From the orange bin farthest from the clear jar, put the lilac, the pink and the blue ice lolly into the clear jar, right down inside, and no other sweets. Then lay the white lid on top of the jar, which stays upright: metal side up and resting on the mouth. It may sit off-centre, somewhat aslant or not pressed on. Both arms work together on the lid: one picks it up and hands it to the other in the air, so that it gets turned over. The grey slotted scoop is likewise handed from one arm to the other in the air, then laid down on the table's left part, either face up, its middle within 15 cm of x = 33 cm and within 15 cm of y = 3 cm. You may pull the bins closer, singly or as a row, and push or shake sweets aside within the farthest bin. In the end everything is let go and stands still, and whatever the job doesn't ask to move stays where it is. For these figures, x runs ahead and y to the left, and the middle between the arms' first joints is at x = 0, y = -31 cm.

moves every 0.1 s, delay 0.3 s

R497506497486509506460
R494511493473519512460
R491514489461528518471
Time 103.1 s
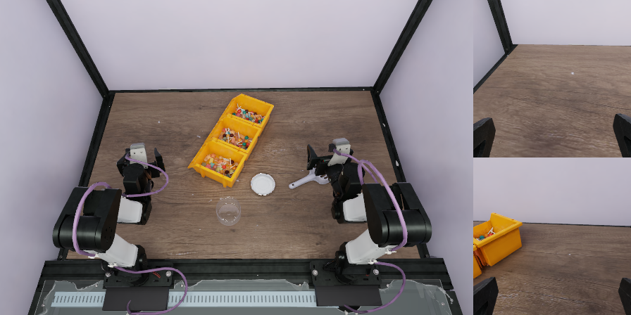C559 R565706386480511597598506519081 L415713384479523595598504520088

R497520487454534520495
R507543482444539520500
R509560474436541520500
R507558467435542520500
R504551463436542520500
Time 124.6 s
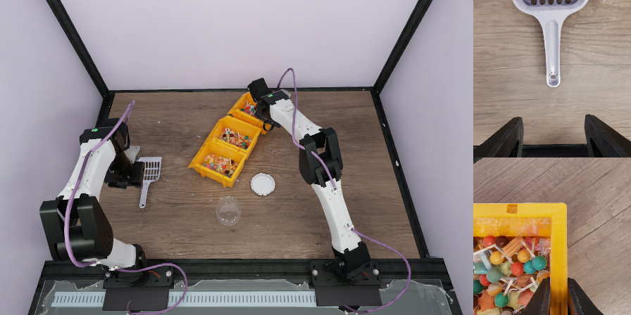C559 R535727430528582550581508442010 L415712350499600498600501501045

R535501434498523498490
R528501429499522498490
R524501427499520499490
R521501428499520499490
R517501427499519499490
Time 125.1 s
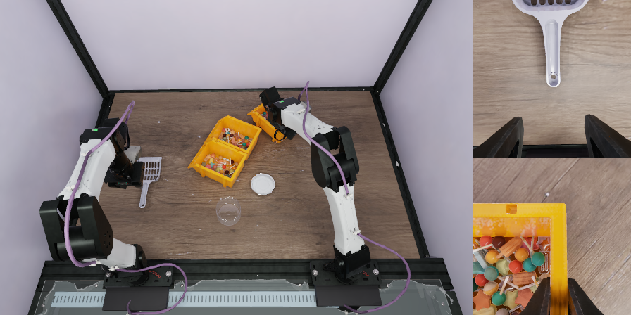C559 R550727410542582539561506421010 L415712350499600498600501501045

R517501427499519499490
R518502425499519499490
R519502424499519499490
R518501429498518499490
R517501434497517499490
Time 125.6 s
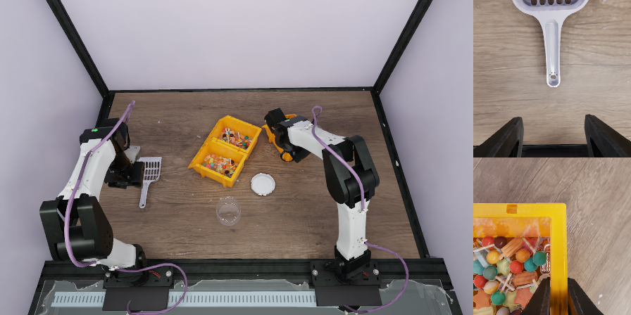C559 R556727386549582531544508411010 L415712350499600498600501501045

R514501443497514499490
R513501450497512499490
R510501462496509499490
R507501474496507499490
R505501482496505499490
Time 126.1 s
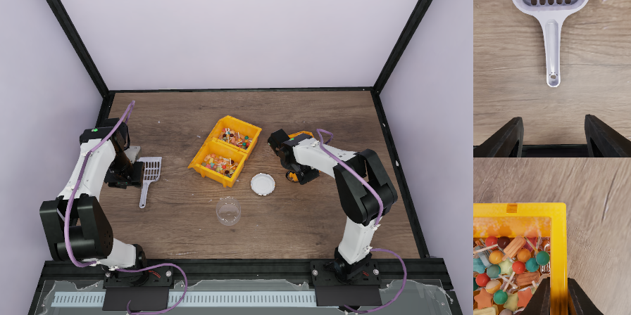C559 R561727368553581525530510405010 L415712350499600498600501501045

R504501485496503499491
R504500485496502499490
R504501485496502499491
R503501486496502499490
R503500489496501499491
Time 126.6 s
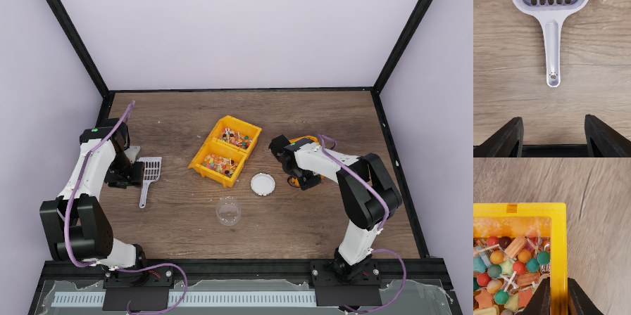C559 R562727366553581523527510404010 L415712350499600498600501501045

R502500493497501499491
R501500496
hold
hold
R499501502
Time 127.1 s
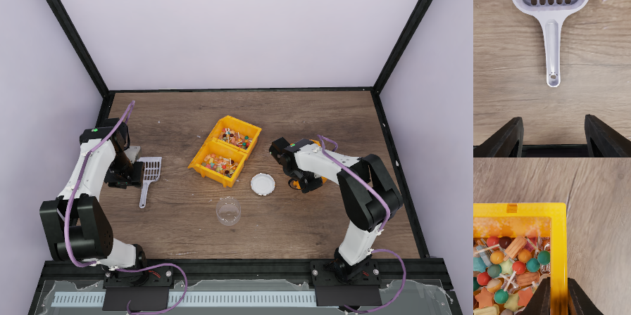C559 R563727362555581519525506403010 L415712350499600498600501501045

R499501502
R499500502
R499501502
R499500502
R499500502
R499501502
R499500502
R499500502501499500517
R499500502501499500517
R499501502501499500515
R500500502
R501500502
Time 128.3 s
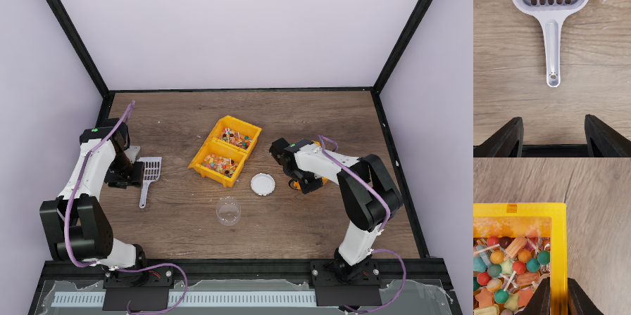C559 R562727362555582519525506403025 L415712350499600498600501501045

R501500502
R498483500
R494467498
R491454499499498500500
R489446501500497502500
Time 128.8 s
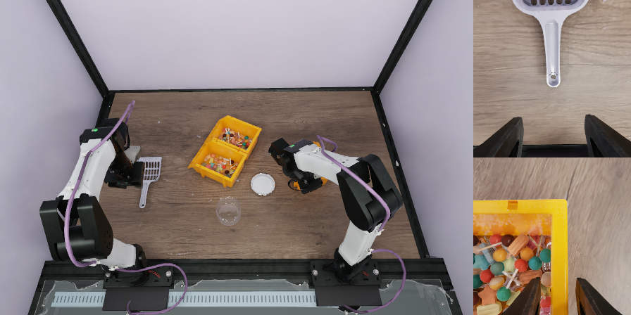C559 R562727362554582520525507403025 L415712350499600498600501501045

R492456504497491504500
R494469506493485505500
R494489514489476507500
R493501523487469509500
R492509533487464512500
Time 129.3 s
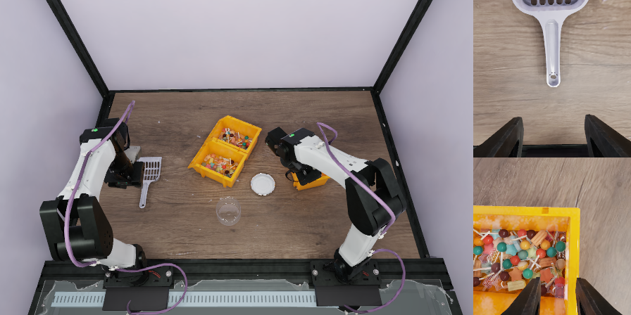C559 R557714365549584523534506406025 L415712350499600498600501501045

R488512540488460515500
R487508532492468512500
R487504523496478508500
R488499515499486505500
R490496511501492504500
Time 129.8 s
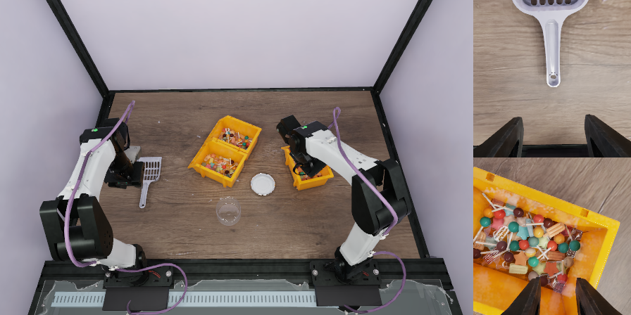C559 R558718372532592521563496423025 L415712350499600498600501501045

R493495510502496503500
R494495510503498503500
R496496509503499502500
R498498506
R499500503
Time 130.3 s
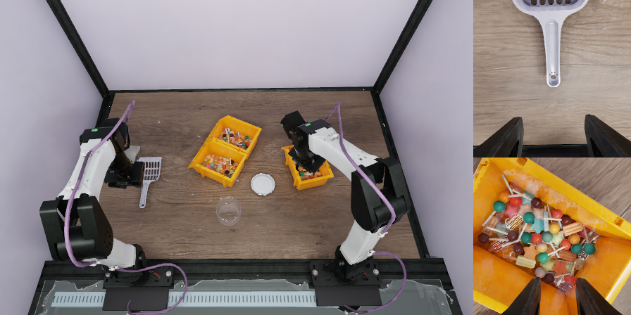C559 R555718375527593523570498429025 L415712350499600498600501501045

hold
hold
hold
hold
R508509506501499501486
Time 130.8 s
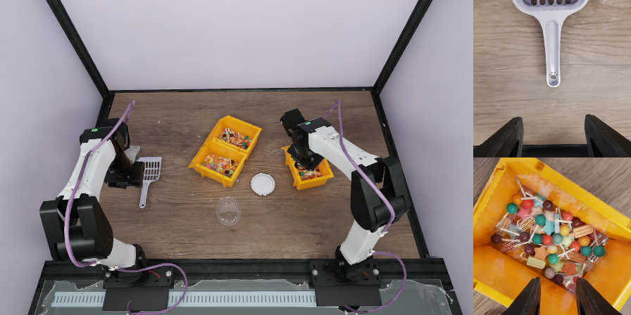C559 R555717376526593524571499429025 L415712350499600498600501501045

R515518512503498502486
R518528515503497502491
R518536514501497501500
R511535513501497501500
R506534512501497501500
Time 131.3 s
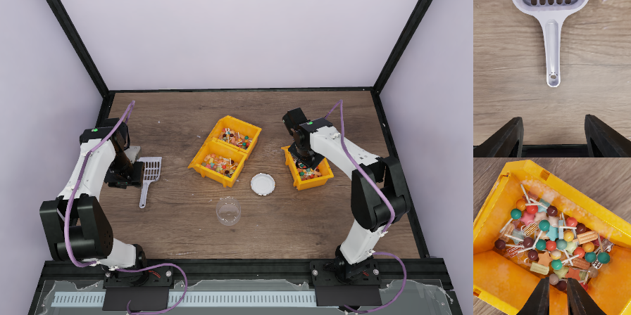C559 R559722379525593526571501429012 L415712350499600498600501501045

R504523507
R502513504
R501506501
R502504499
R502504497
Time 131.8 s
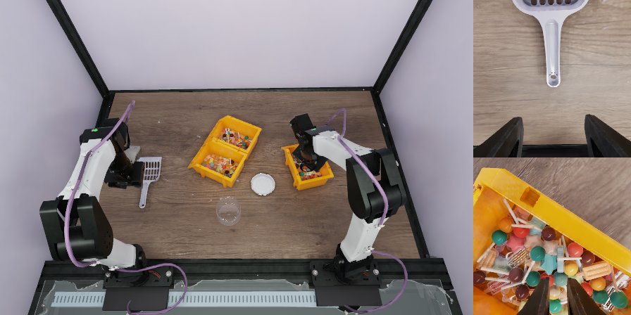C559 R560730383523593527572502431012 L415712350499600498600501501045

R503505496
R503504495
R502503496
R501501498
hold
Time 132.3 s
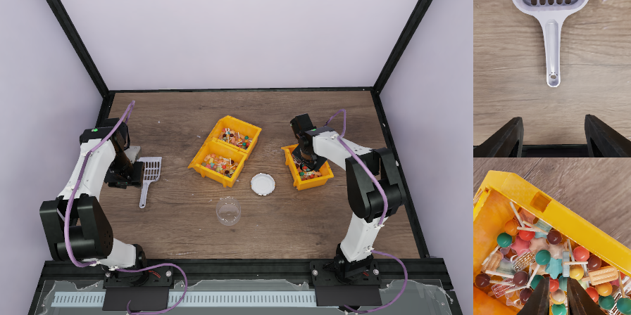C559 R561731382523593528573503431012 L415712350499600498600501501045

hold
R501503500
R502507500
R503510500
R503512501
R501512502
R500513502
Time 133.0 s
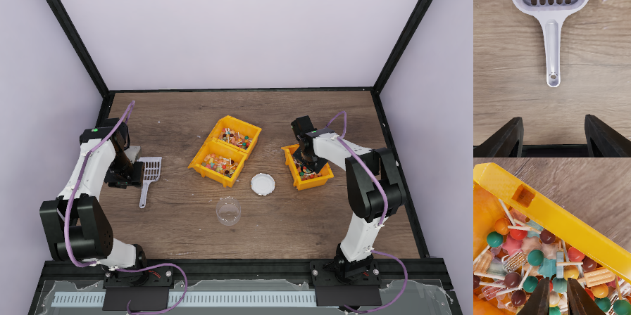C559 R562733382523593528572503431012 L415712350499600498600501501045

R500513501
R500512501
R500511501
R500512500
R500514498
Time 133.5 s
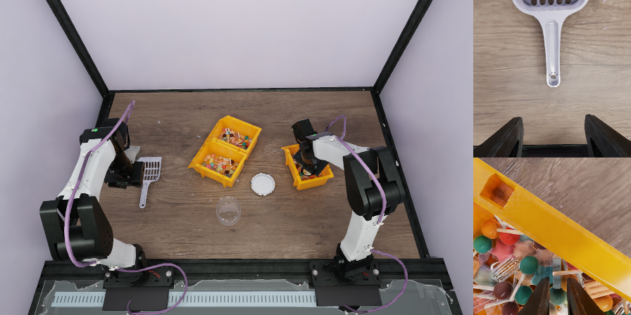C559 R562736382523593528573503431012 L415712350499600498600501501045

R501515496
R501515495
R502516493496501499500
R502514491495501499500
R502509494496501499500
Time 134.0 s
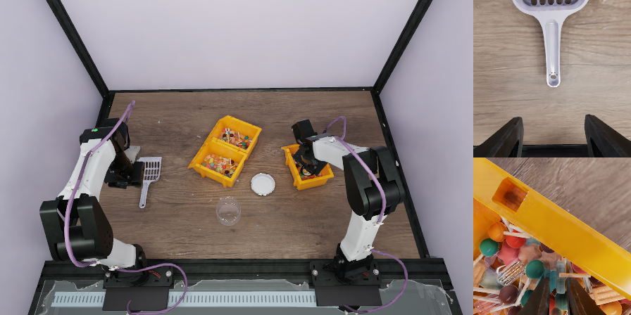C559 R561737384522592531573506431012 L415712350499600498600501501045

R501503496497501500500
R501500497497501500500
R501500497497501499500
R501500497497501500500
R501501497497501500500
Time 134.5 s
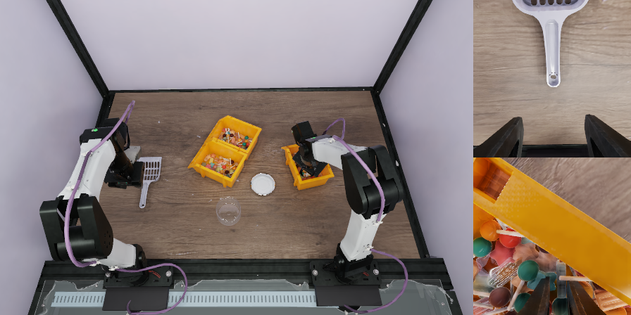C559 R562738383522593530573505431012 L415712350499600498600501501045

R501500498
R501500498
R501500498
hold
hold
hold
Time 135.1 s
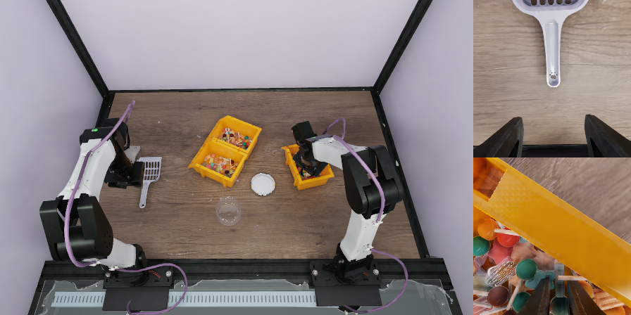C559 R562739383522593529572504431012 L415712350499600498600501501045

hold
hold
hold
hold
hold
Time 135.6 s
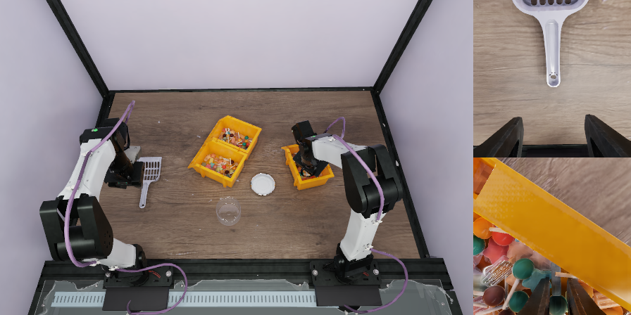C559 R562739382523594527572502431012 L415712350499600498600501501045

hold
R499500502501500500488
R499500502501500500488
R499500501501500500494
hold
hold
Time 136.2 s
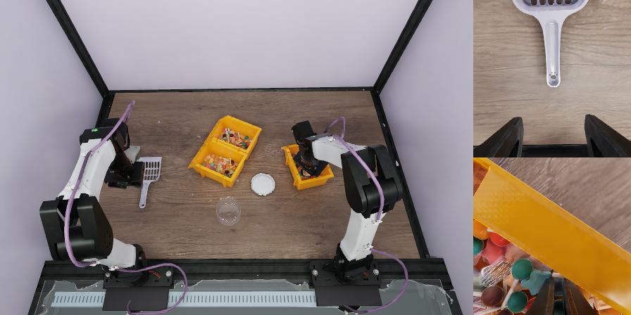C559 R562739382523594527572502431005 L415712350499600498600501501045

hold
R499494501
R499488500
R499483499
R499477499
R498470495
R496464492
R492456487
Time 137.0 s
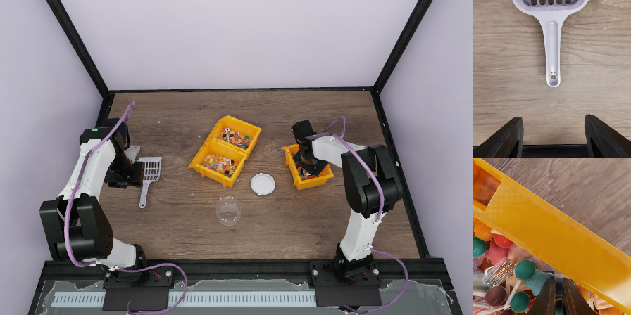C559 R562738382523594527572502431005 L415712350499600498600501501045

R489452483
R487450478
R488449475
R494463478498501498496
R500477483498501497496
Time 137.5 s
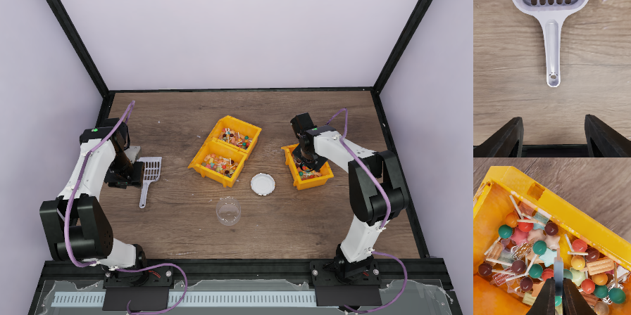C559 R557723380521593529572505431005 L415712350499600498600501501045

R505490487497501497496
R505495489498501497496
R504494492
R503494494
R503494495
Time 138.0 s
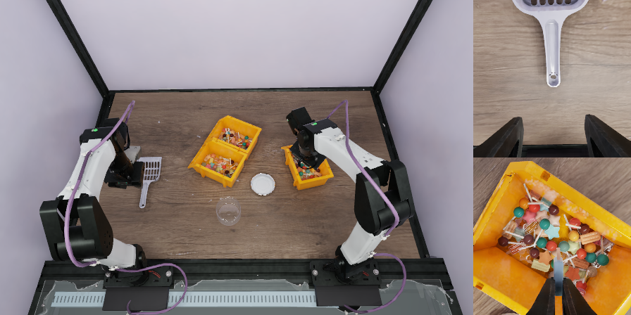C559 R556717377521594527572504430005 L415712350499600498600501501045

R501494496
R501496498
hold
hold
R500502500
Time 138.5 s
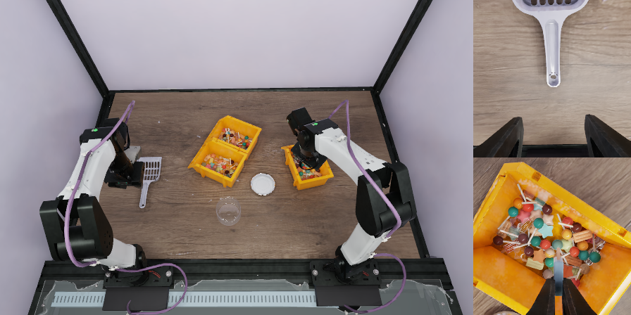C559 R557715376523593528572503430005 L415712350499600498600501501045

R500502500
R500502500
R500502500
R500502500
R500502500
R500502500
R500502500
R483495491498494500496
R466488483496489500496
R447487472492478500496
R437487468490470501496
R434493465487463502496
R432500461483457502496
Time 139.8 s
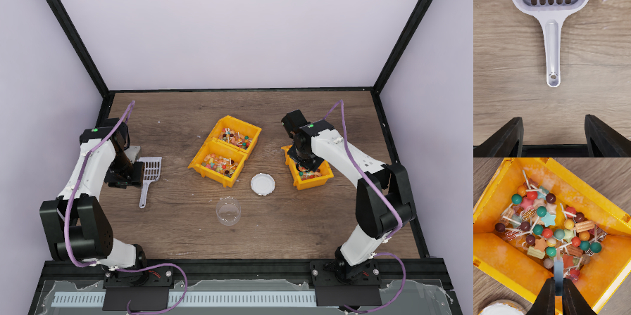C559 R549714372521594527579500438005 L415712350499600498600501501045

R430505459481453501496
R428509459479450501496
R428510458479450500496
R429509457479450501496
R434507459482456501496
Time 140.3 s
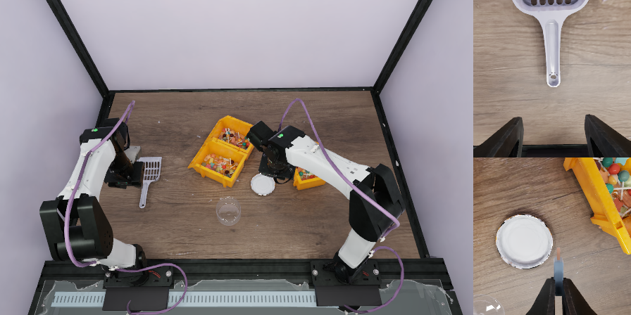C559 R522712359508597521599495484005 L415712350499600498600501501045

R439507460484462501496
R447508464487473500496
R453508468490483500496
R471507477492491500496
R486504485494496500496
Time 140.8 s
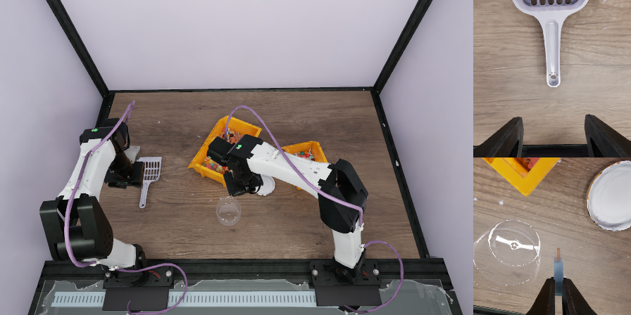C559 R497715345501600506593497536005 L415712350499600498600501501045

R497501492495498500496
R499500496496499500496
R498500497496499500496
R498500497496500501496
R498500498497500501496
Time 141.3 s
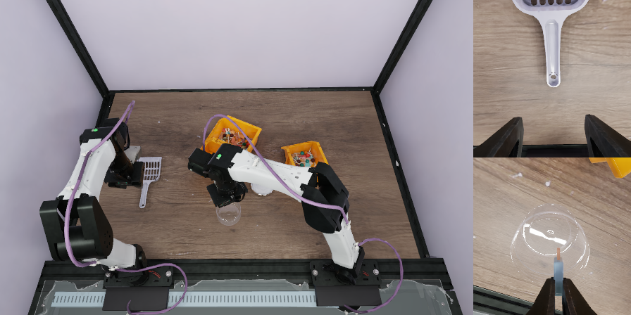C559 R490717340502600503590497543005 L415712350499600498600501501045

R499502498
R500502500
hold
hold
hold
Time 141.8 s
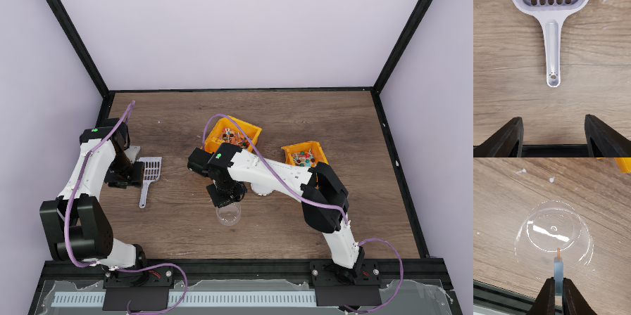C559 R489717339501600500590499543005 L415712350499600498600501501045

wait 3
R498509500
R497519501
R496529501
R497537500
R497539500
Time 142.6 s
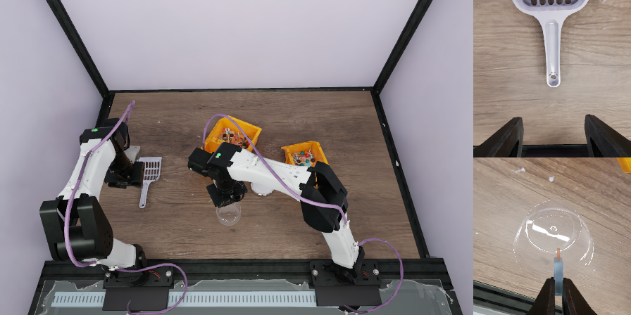C559 R489718340501600500590499543005 L415712350499600498600501501045

R496536501
R495531501
R495528501
R496520501
R496513500
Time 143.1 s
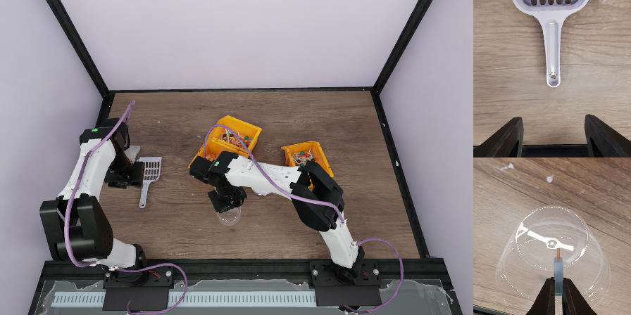C559 R489730339503600499590498543005 L415712350499600498600501501045

R497508500
R499506499
R500506499
R500506498
R501505498
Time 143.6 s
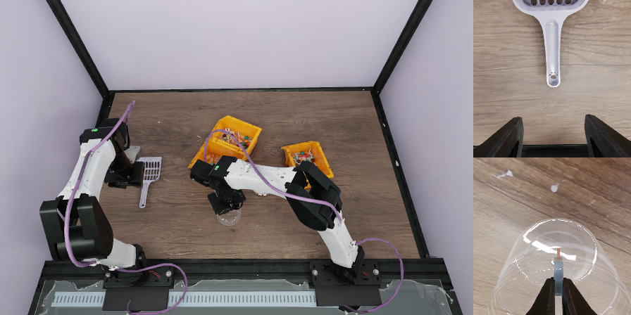C559 R488733340501600500590499543005 L415712350499600498600501501045

R501504499
R501502500
R500501500
hold
hold
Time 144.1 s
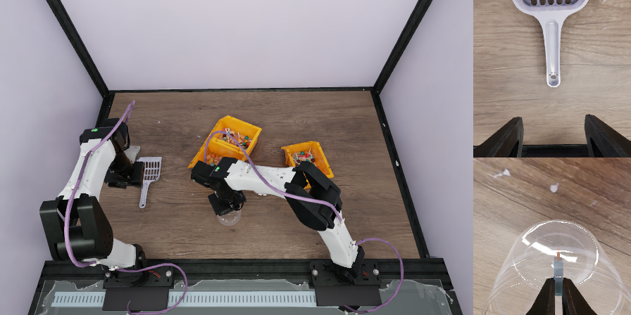C559 R489734340501600500590499543005 L415712350499600498600501501045

hold
R500500500500500499514
R500500500500500499514
R500500500500500499512
hold
R499497500
R499497500
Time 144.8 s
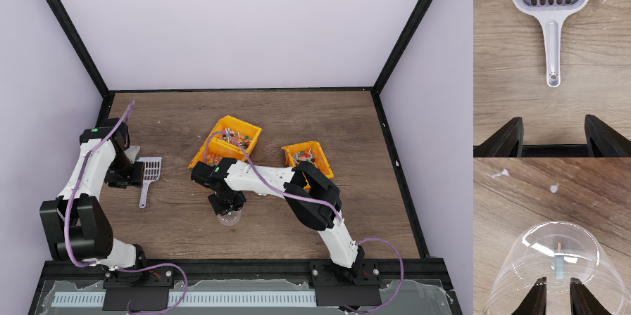C559 R489735340501600500590499543017 L415712350499600498600501501045

R499480500
R500463500
R503450503501498501500
R510446504501496501500
R528452512503489503500
R541457521505482505500
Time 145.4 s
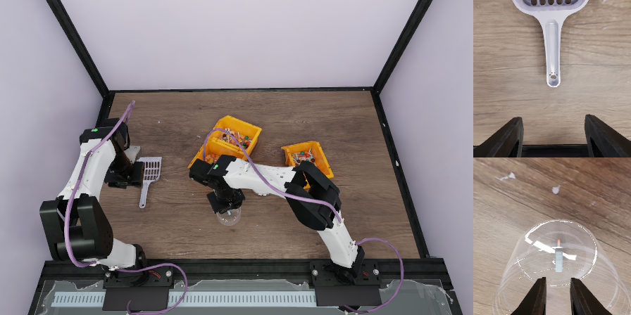C559 R487728341501600500590499544017 L415712350499600498600501501045

R559468536508474509500
R568480544510467511500
R568489548512460513500
R561491551514456515500
R555491553515453517500
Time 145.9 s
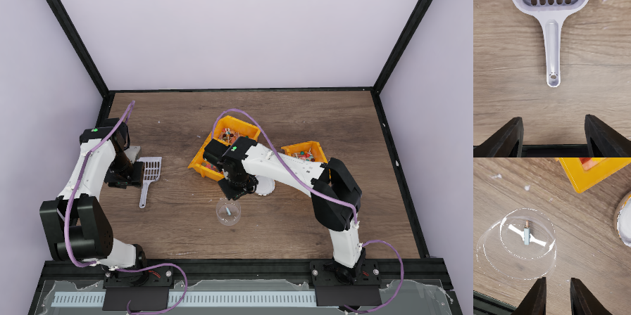C559 R507717351496600503581501559017 L415712350499600498600501501045

R554491552516451518500
R554491551516450518500
R553491549517449517500
R548493544516453516500
R543496543514457514500
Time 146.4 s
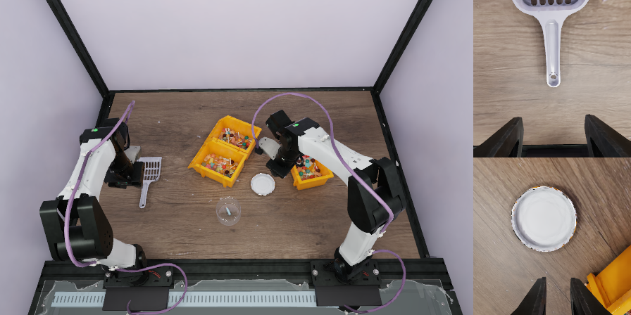C559 R536716371478597508550504587017 L415712350499600498600501501045

R536502535510466511500
R532505528507475509500
R516502513504482507500
R504498504503488506500
R495495498502491505500
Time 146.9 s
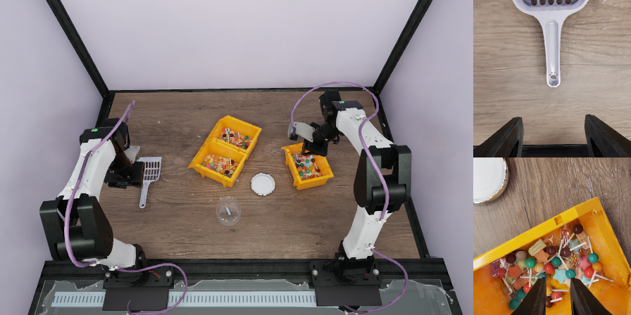C559 R556718388465593508517497599017 L415712350499600498600501501045

R492494497502494505500
R492494498502496505500
R493495499501497504500
R494495499501498504500
R496496500
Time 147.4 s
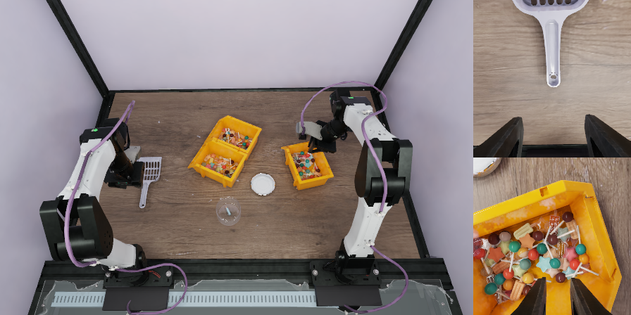C559 R558718389463592507510497599017 L415712350499600498600501501045

R498497500
R499497501
R500498501
R501498501
hold
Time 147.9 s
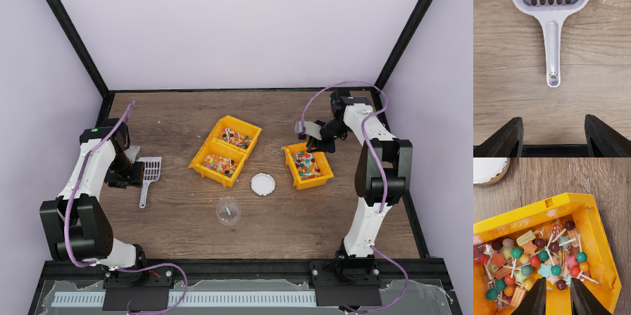C559 R556717388459591506508497600017 L415712350499600498600501501045

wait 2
R494508502500495501482
R487517504499490503482
R481527505499488504491
R476537504497487504500
R477540501497490503500
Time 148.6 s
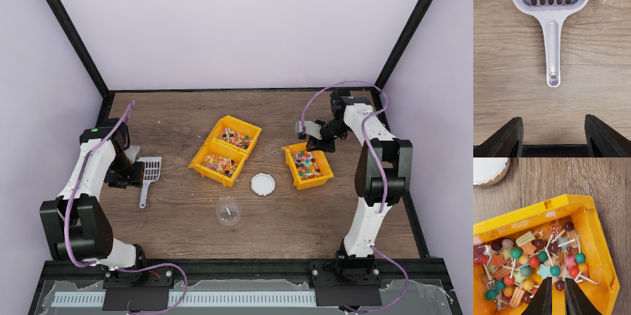C559 R555717389458591507506495600000 L415712350499600498600501501045

R479538502499493502500
R483534502501496501500
R485534500
R490529499
R494523500
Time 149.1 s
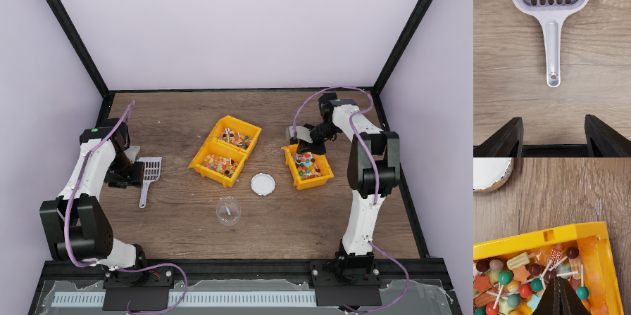C559 R548727390455589500495497600000 L415712350499600498600501501045

R497517500
R498515499
R498515497497501501500
R498515496496501501500
R499513496496501501500
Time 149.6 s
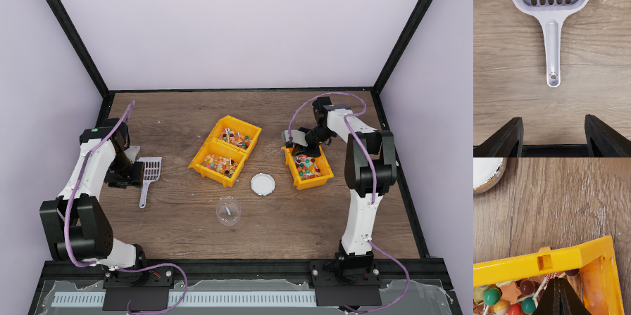C559 R546730391455589502493494600000 L415712350499600498600501501045

R499509496497501500500
R499503498
hold
R499498501
R500497501
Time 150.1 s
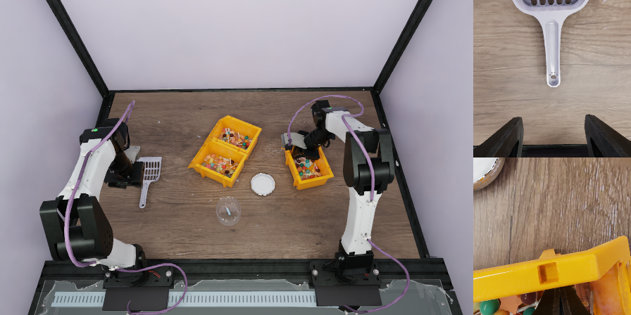C559 R546734390455589499494498600000 L415712350499600498600501501045

R500497501
R500498500
R500498500
R500498501
R500498501
R500498501
R500501501
R500505501499500500500
R499508501
R498511501
R497513501
R497514502
R498512501
R499510500
